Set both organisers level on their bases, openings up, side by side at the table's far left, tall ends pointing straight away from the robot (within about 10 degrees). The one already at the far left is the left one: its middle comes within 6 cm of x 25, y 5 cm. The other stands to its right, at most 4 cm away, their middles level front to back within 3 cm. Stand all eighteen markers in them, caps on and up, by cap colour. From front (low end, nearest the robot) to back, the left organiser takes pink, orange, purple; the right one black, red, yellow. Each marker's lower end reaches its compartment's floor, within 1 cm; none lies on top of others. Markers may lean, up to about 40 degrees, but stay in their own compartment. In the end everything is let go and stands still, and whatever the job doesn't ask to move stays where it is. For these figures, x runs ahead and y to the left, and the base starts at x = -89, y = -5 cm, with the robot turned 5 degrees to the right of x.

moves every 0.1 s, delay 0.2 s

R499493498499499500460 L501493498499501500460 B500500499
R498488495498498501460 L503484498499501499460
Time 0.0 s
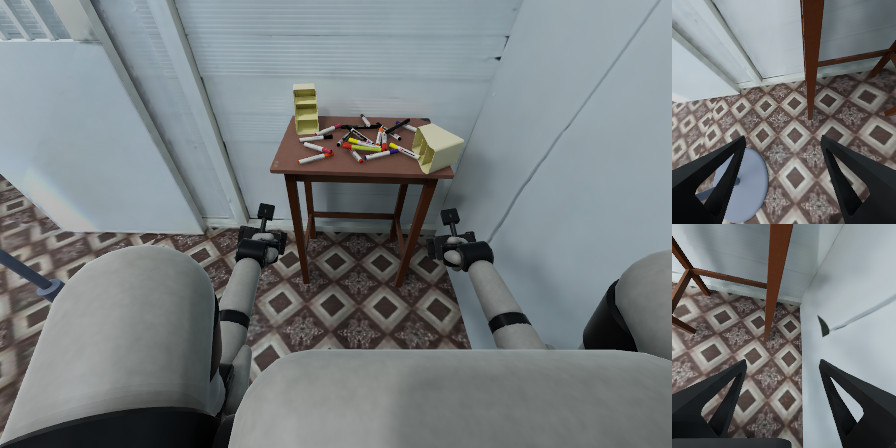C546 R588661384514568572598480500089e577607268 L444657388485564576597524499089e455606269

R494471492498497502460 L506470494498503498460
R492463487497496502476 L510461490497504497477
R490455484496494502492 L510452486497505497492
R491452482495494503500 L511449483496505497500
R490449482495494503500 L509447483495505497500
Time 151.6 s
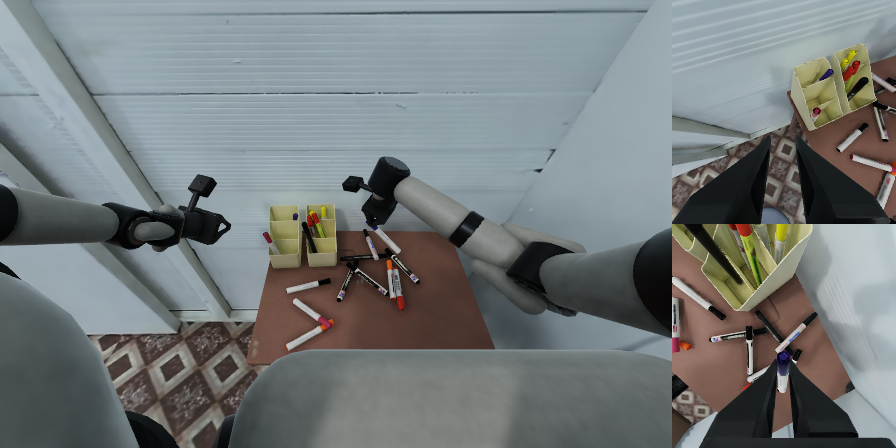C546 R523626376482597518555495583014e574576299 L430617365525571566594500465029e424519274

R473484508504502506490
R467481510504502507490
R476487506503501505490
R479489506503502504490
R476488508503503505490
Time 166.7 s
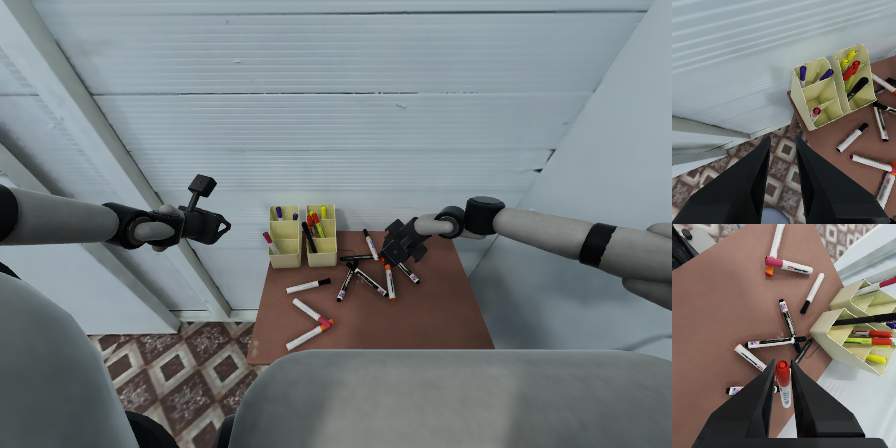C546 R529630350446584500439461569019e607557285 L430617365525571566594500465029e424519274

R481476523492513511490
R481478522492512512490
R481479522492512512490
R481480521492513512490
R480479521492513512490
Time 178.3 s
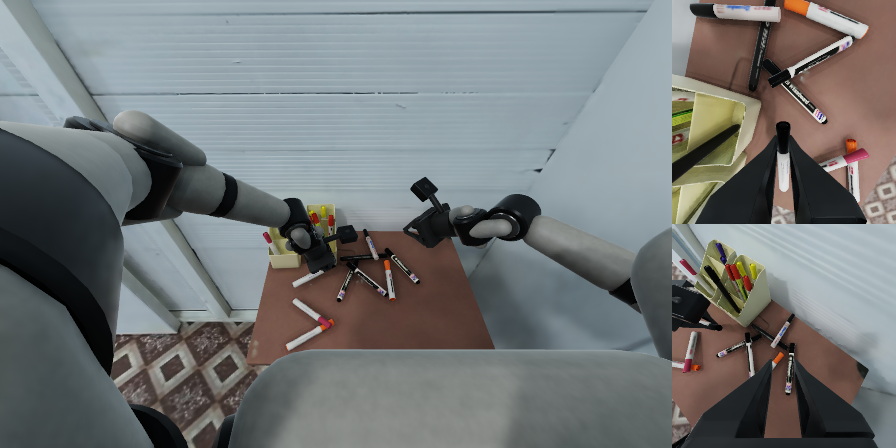C546 R547618363455571555577500563026e615567269 L496644356532593520539506408013e448534301

L499470516510493484490
L501470516510493484490
L500472514509493484490
L501474514509493484490
L501474515509492484490
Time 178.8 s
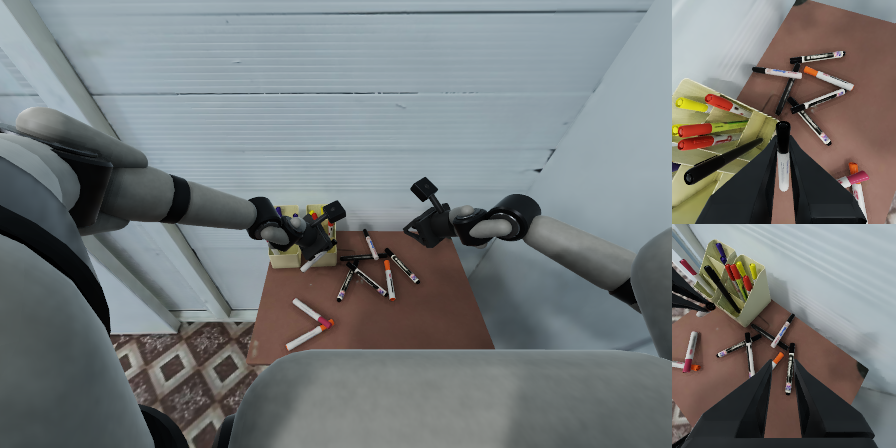C546 R547618363455571555577500563026e615567269 L498629363556573540550509414013e437532294

L501477515509492484490
L501479515509493484490
L500483514508493484490
L499486515508493484490
L497491513508493486490e494523496
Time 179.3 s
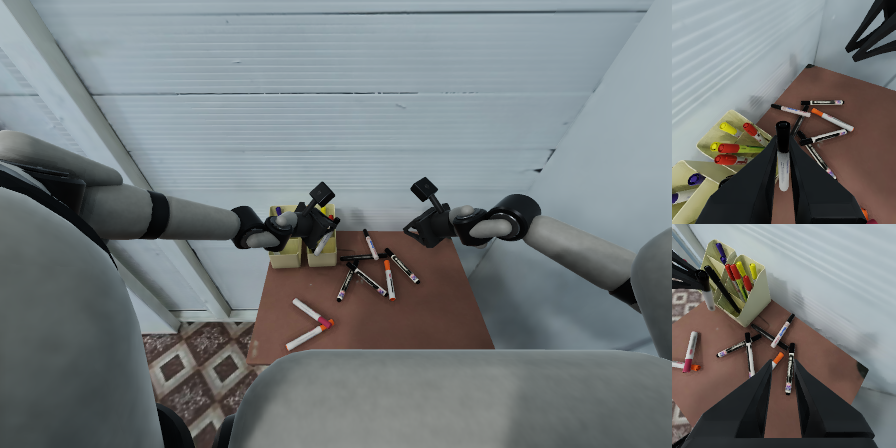C546 R547618363455571555577500563026e615567269 L501618369569549554559507419013e433536291

L495496511506493489490e495522496
L496500506504495491490
L497501504503497494490
L497499507504497493490
L500497508506496491490
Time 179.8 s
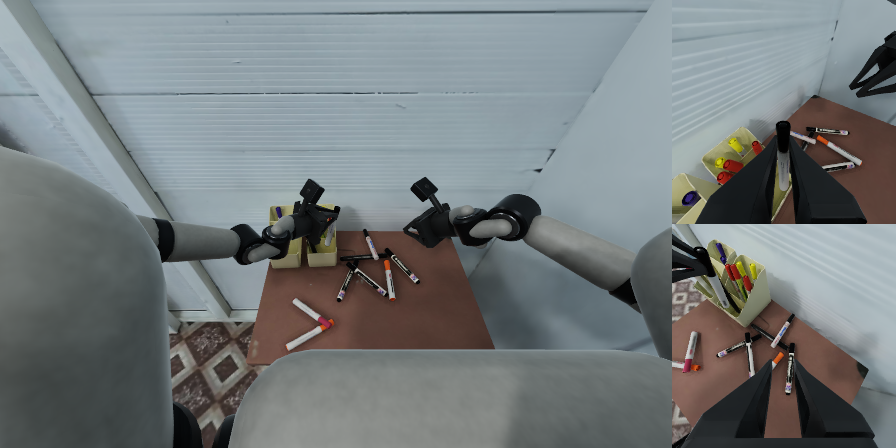C546 R547618363455571555577500563026e615567269 L500616374571529564566502425013e431546290

L501500505504497492490
L501503502502498494490
L499500505503497495490
L499499503502498497490
hold
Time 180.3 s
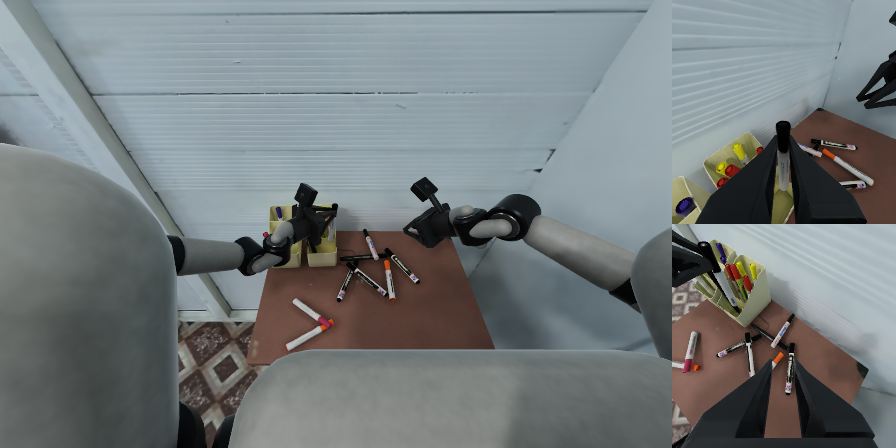C546 R547618363455571555577500563026e615567269 L499615377571515569570499429013e432552290

L499498501
L499498502
L499498501
L499498501
L500498501
L500498501
hold
R500499500500500500505 L500503500
R500499500500500500505 L499507500
L499519499
L500528498
